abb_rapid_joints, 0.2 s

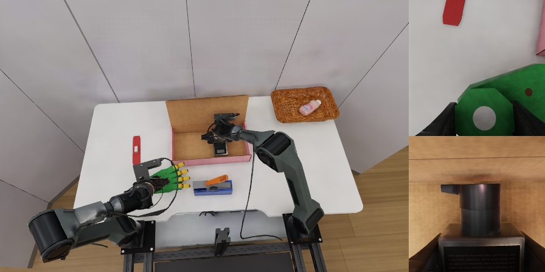R joints 38 129 -85 -24 38 56, 397 -44 32, 32 0 -95, 3 -100 1, 61. L joints -54 64 -16 42 44 -100, 172 248 117, 48 13 -87, 27 -96 1, 46. Camera -147 23 1051, 48 0 -88, -4 -100 -2
T_ROB_R: MoveAbsJ [38.1,128.8,-85.4,-24.2,38.4,56.2], vmax, fine, tool0;
T_ROB_R: g_MoveTo 60.7;
T_ROB_L: MoveAbsJ [-53.7,64.1,-15.8,42.1,43.8,-99.9], vmax, fine, tool0;
T_ROB_L: g_MoveTo 45.9;

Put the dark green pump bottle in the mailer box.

T_ROB_R: MoveAbsJ [37.8,129.8,-84.7,-23.7,38.0,55.7], vmax, fine, tool0;
T_ROB_R: g_MoveTo 58.4;
T_ROB_L: g_MoveTo 0.9;
